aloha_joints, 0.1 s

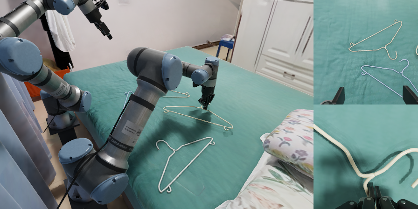R joints -72 -137 -67 -65 89 -78, 779 -141 39, 2 -1 -100, 99 10 2, 5. L joints -45 -54 -109 -86 71 41, 373 308 432, 47 1 -88, -1 -100 -1, 88. Camera -20 -804 745, 45 69 -57, 84 -55 0
[-0.792, -0.934, -1.908, -1.501, 1.242, 0.723, 1.00, -1.256, -2.395, -1.161, -1.141, 1.554, -1.362, 0.06]

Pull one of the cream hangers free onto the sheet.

[-0.792, -0.934, -1.908, -1.501, 1.242, 0.723, 1.00, -1.268, -2.419, -1.126, -1.176, 1.571, -1.401, 0.00]
